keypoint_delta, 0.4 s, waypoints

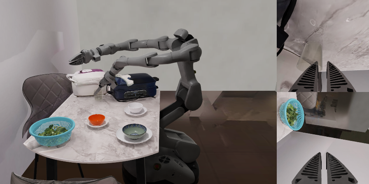R -474 401 1710, -62 12 -77, 6 -98 -20, 16. L -361 733 1980, -62 76 19, -26 3 -97, 28. Camera 810, 0 34 94, 100 0 0

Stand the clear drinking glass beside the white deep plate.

R500501500499503502500494500 L500502502509499528494501474
